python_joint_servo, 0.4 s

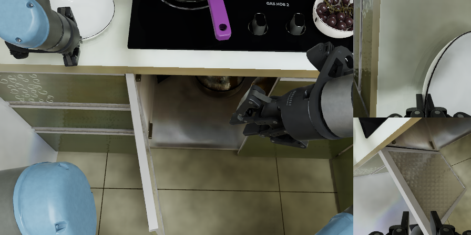R joints -56 -52 -105 -83 109 62, 287 -138 177, 22 51 -83, -34 -76 -55, 30. L joints -79 -102 -72 116 -85 94, 555 226 43, 54 5 -84, 83 10 54, 6. Camera 61 -30 694, 41 1 -91, 3 -100 0
right.servo_j([-0.979, -0.910, -1.839, -1.453, 1.898, 1.082])
right.gripper.move(0.030)
left.servo_j([-1.372, -1.784, -1.251, 2.017, -1.489, 1.633])
left.gripper.move(0.006)

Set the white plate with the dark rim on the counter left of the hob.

left.servo_j([-1.371, -1.794, -1.247, 2.027, -1.496, 1.621])
left.gripper.move(0.000)
